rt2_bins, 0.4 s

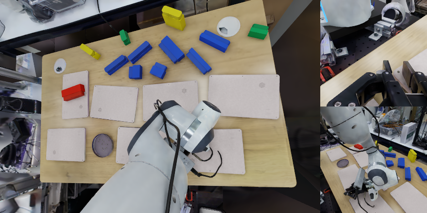R 259 -45 26, -75 50 -43, 58 81 -7, 24. Camera 459 -199 700, 9 28 -95, 7 -96 -28

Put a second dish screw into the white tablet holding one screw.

0 128 127 127 129 127 127 147
